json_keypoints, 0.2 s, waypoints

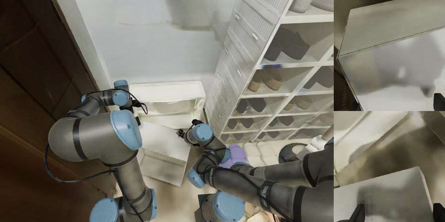R 369 -137 345, 39 10 -92, -53 -79 -31, 88. L 463 198 348, -42 -9 -90, -48 -82 30, 88. Camera -76 -5 1190, 63 -3 -78, -6 -100 -2
{"right": {"points": [322.3, -148.2, 454.6, 397.5, -94.4, 361.0, 339.9, -179.1, 328.0]}, "left": {"points": [513.6, 208.0, 456.0, 437.6, 153.2, 363.8, 489.2, 241.8, 331.3]}}

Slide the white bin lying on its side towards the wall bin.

{"right": {"points": [356.3, -169.5, 465.9, 428.6, -111.3, 372.9, 375.9, -198.2, 339.2]}, "left": {"points": [528.8, 190.8, 466.6, 455.8, 132.1, 374.4, 502.6, 223.3, 341.9]}}
